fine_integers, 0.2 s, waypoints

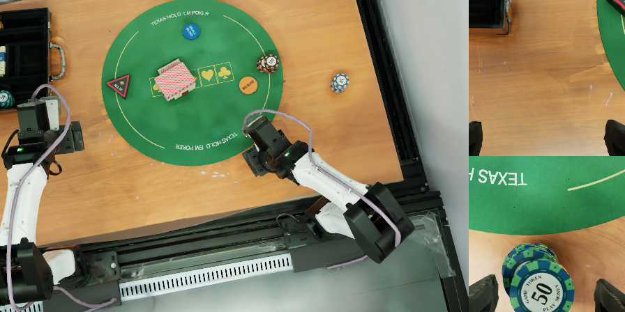R 211 -194 45, 37 14 -92, 39 -92 2, 63. L 320 284 128, 48 -3 -88, -6 -100 0, 81. Camera -138 -54 1417, 25 -5 -97, -18 -98 0
21088,-19360,4488,-29509,-6111,-6186,6263,32019,28391,12755,30306,-967,7679,8119

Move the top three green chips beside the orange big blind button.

20929,-18639,4744,-29126,-6340,-6163,6160,32008,28399,12733,30309,-964,7694,8154
